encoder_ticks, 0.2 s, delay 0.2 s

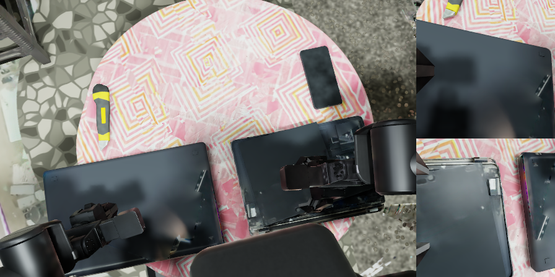R joints -72 -72 115 -141 -42 49 7, 191 -178 103, 0 33 -94, 99 -11 -4, 78. L joints -79 87 -133 -145 19 45 3, 222 252 104, 34 -23 -91, -94 -16 -31, 0. Camera 148 45 1139, 18 -4 -98, -19 -98 0
1233,1230,3361,443,1572,2602,2125,78,1149,3037,539,403,2270,2556,2082,0

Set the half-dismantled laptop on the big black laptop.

1200,986,3453,518,1912,2337,2350,69,1252,2701,733,430,2744,2724,2437,0
